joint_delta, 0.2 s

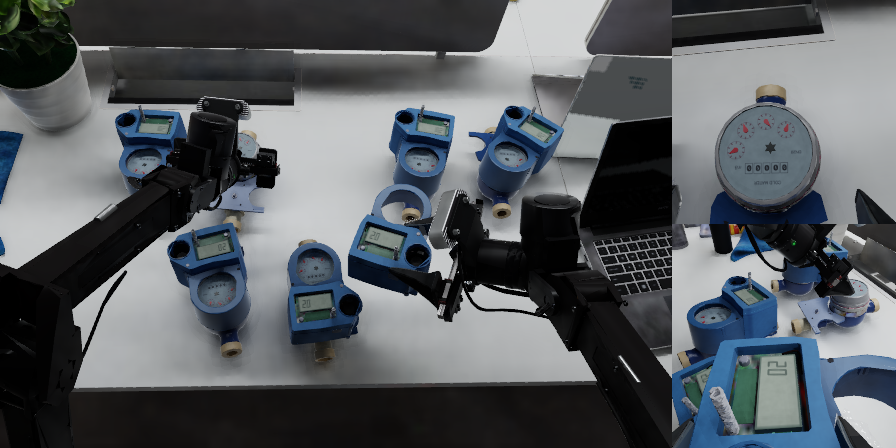R joints 10 80 59 -16 -55 -34, 340 -108 218, 30 88 -36, 94 -33 -2, 69. L joints -19 115 90 -13 -12 -7, 549 151 121, 75 -6 -65, -9 -100 0, 87. Camera -1 0 871, 50 -2 -87, 3 -100 4

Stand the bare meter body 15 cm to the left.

R500500500500500500479 L501496498501499497501
